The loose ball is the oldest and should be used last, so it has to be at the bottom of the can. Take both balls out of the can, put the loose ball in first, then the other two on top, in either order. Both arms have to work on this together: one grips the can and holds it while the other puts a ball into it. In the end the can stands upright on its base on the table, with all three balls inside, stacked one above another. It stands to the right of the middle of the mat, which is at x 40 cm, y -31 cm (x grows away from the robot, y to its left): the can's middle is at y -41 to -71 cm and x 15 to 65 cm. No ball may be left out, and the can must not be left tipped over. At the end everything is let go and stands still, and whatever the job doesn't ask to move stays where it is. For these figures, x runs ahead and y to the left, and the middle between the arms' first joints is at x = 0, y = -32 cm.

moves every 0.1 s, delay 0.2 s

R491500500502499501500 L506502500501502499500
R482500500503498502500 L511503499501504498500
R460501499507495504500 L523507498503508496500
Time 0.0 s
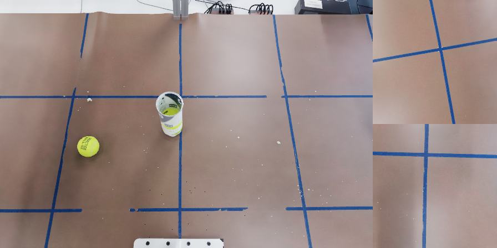C569 R704657311504600496600496504088 L287642314497600509599504485087

R442501499510493505500 L534510497504511495500
R422501499513490507500 L548514496506516493500
R407501498515489509500 L559517495507520491500
R398501497516488510500 L568520494508524490500
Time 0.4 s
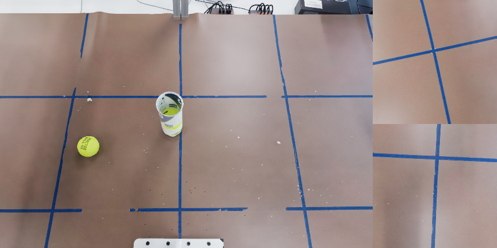C569 R697657311501600501600499507088 L292643313500599511598502480087

R392501497517487510500 L574522493508526489500
R390501496518487511500 L578522492509527488500
R389501496518487511500 L580523492509527488500
R388500496518487511500 L580524491509527488500
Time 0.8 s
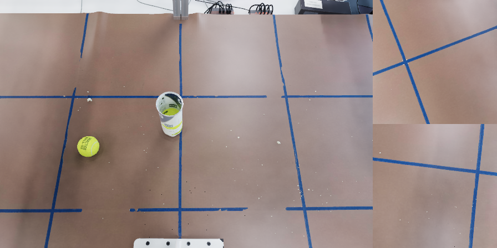C569 R674658311493599514598504517088 L307648312510598516592497462087

R387500496518486511500 L580524490509527488500
R387500496518486511500 L580524490509527487500
R387500496518486511500 L580524490509528487500
R388500496518487511500 L580523491509528487500
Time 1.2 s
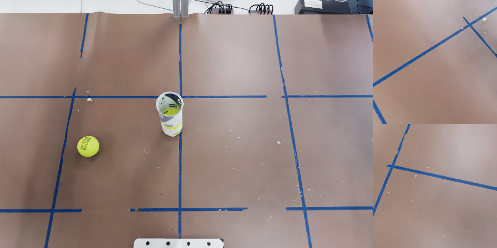C569 R650658310484595525596508527088 L324653311522595520582492444087

R388500496518487512500 L581523491509528487500
R388499496519487512500 L580523491509528488500
R387499496519487512500 L580523491509527488500
R387499496519487512500 L580523491509527488500
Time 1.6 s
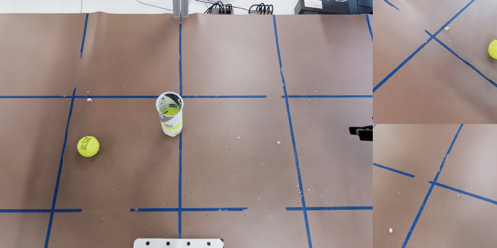C569 R624659309473589537591511540088 L343659309537591520566489426087

R387499495518487511500 L581523491509527487500
R387499495518487511500 L581523491509527487500
R387499495518487511500 L581523491509528487500
R388500495518487511500 L580523491509528488500
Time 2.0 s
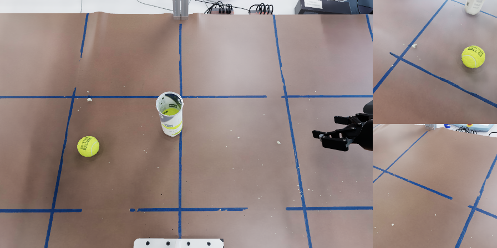C569 R594659309459578547584512553088 L365665307551584516544490411087

R389501495518487511500 L579523491509527488500
R389501495518487511500 L573521492508525489500
R389501495518487510500 L567520493508523490500
R389501495518487510500 L555516494506519491500
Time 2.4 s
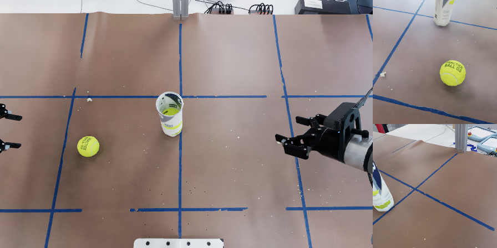C569 R567659308446566553576511564088 L384671305563577509521494402087

R389500496519487510500 L545513495505515493500
R393500496518487510500 L530508496504510495500
R397500496517488510500 L519505497502506497500
R413500496514490508500 L510502498501503498500
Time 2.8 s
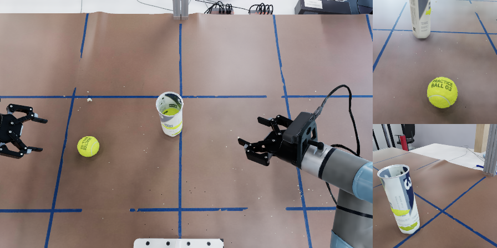C569 R540660306435553555568507573088 L398675304569572502505498400087

R428500497512491507500 L506501500
R451500498508494505500 L503500500
R470500498505496503500 L502500500
R484500499503498501500
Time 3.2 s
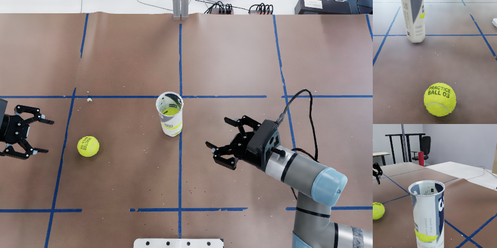C569 R520660305427542555561502579088 L401676304571571500501500400087

R492500499
R496500500
hold
hold
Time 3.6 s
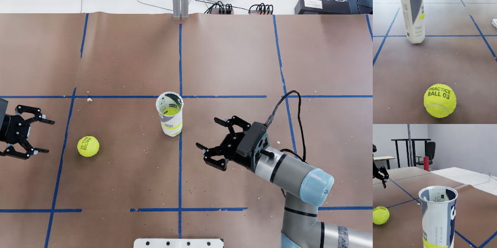C569 R513660305425538554558500581088 L401676304571571500501500400087

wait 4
R494503504 L505504499
R488507508 L511509498
R474514518 L524518496
R462520526 L535526494
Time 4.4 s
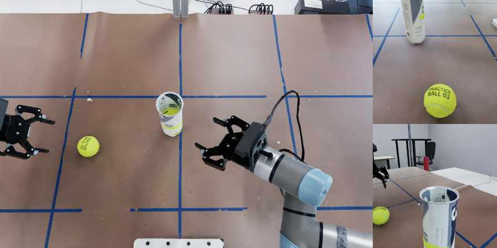C569 R512660305425538554558500581088 L402676303571571500501500400087

R452525534 L544535494
R445528538500499501500 L550542494
R445527538 L548542496
R447526537 L545541497
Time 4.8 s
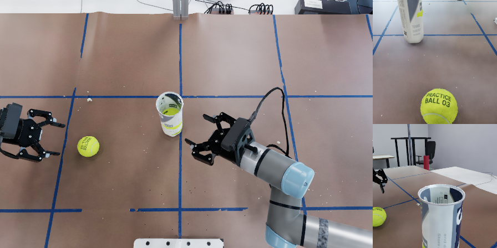C569 R504665310425538554558500581088 L409681302571571500501500400087

R456521531 L536534498
R464516526 L529528499
R476510518 L520519499
R486505511 L513512499
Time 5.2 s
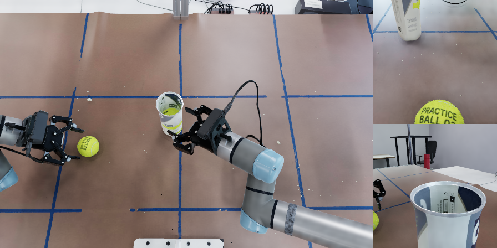C569 R491672319424538553558500582088 L419691302571571500501500400087

R493502507 L507506500
R497500504 L504503500
R498500502 L502501500
R499499502
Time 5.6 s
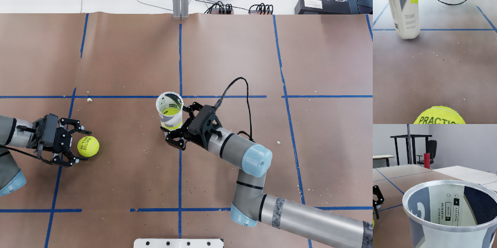C569 R487674322424538553558500582088 L423695302571571500501500400087

hold
hold
hold
hold
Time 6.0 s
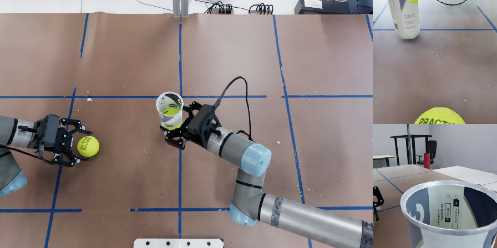C569 R486674322424537553558500582088 L424695302571571500501500400087

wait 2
R500500499500500500460 L500500500500501500460
R500500499500500500460 L500500500500501500460
R500500499500500500460 L500500500500500500460
hold
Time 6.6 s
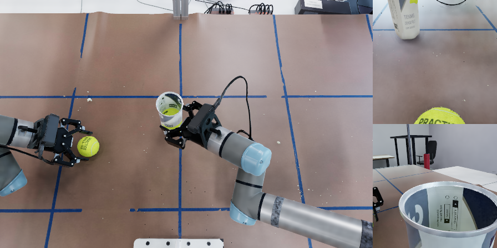C569 R486674323424537553558500582088 L424695301571571500500500400087

R500500499500500500460 L499499501501500500460
R500500499500500500460 L499499501501500500460
R500492499500500500460 L500497501500500500460
R500483499500499499460 L500495500500500500460
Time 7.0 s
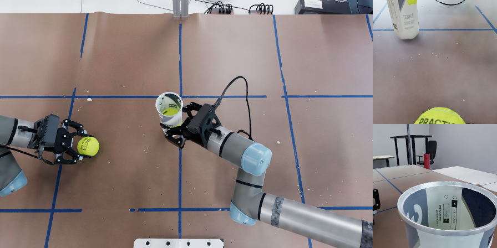C569 R487673322424537553558500582075 L424695301571571500500500400065

R501477494497497493490 L502492499
R503472489495494486490 L503489498
R505479482493491477490 L506485496
R507488475490489470490 L509482494
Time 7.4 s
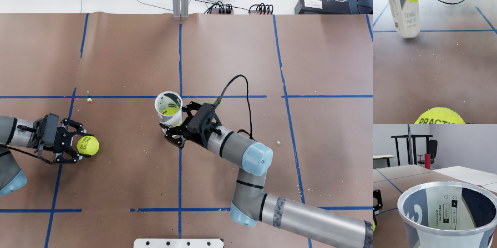C569 R486671322424539552557500582075 L424694302571570500500500400065

R509497471489487465490 L514481491
R510502468488486462490 L519481488
R511507466487485461490 L526484484
R512510466487485460490 L531488480
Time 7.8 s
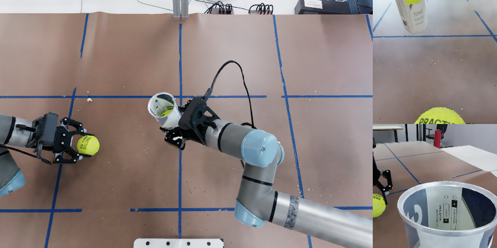C569 R487667316432559543549493587075 L426690301571570500500500400065

R511513465487485460490 L535493478
R511516465487485460490 L536497477
R511519465487485460490 L535503478
R511521465486485460490 L533508479
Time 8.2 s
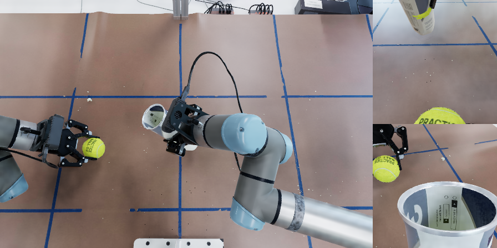C569 R490670308451583528534489593075 L433686297571570500500500400065

R510524464486484460490 L529513482
R510526464486484460490 L527516484
R510528466487485462490 L522517487
R509528467487486463490 L517518489
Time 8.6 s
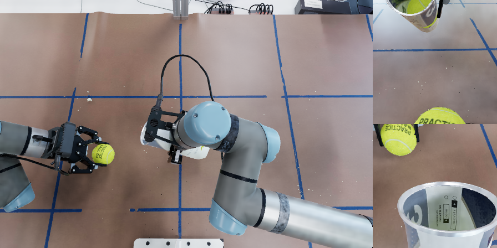C569 R492676300480597514518490598075 L440688293571571500500500400065

R508524473489488469490 L512517491
R506520477491491475490 L509515493
R504513485494494483490 L507511495
R502508491497496489490 L505508496
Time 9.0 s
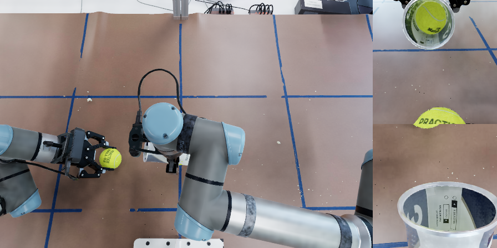C569 R495682292509600503504496600075 L444692290571571500500500400065

R501504495498498494490 L503505497
R500502498499499497490 L502503497
L501502498
L501501498
